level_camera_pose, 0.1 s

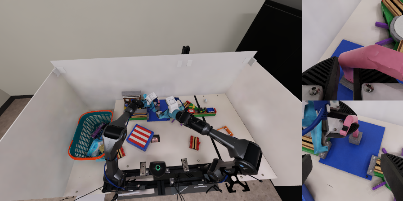R 90 644 431, -30 67 68, 92 0 40, 89. L 40 736 568, 65 55 53, 51 21 -84, 16. Camera 866, -1 79 62, 100 1 0
R522661358470567568592500540089 L510684392565555553551521416016

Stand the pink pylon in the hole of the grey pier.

R522661358470567568591500540090 L510685392565555553551521416001
